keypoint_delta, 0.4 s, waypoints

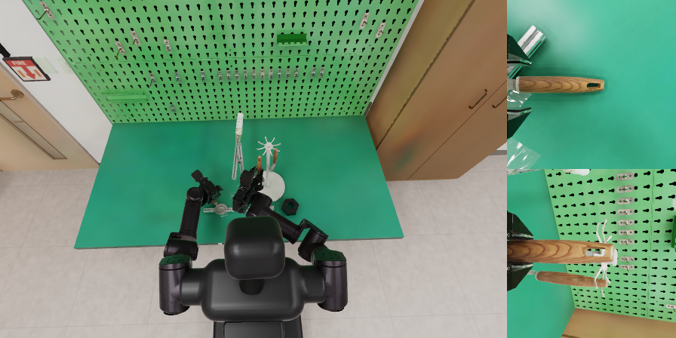R 4 1090 649, 39 22 90, 92 1 -40, 23. L -253 1349 621, -8 98 17, 74 -5 67, 43. Camera 1430, -2 86 52, 100 2 0

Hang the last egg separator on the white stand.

R507513526528498488486498505 L477549506526496493534505499
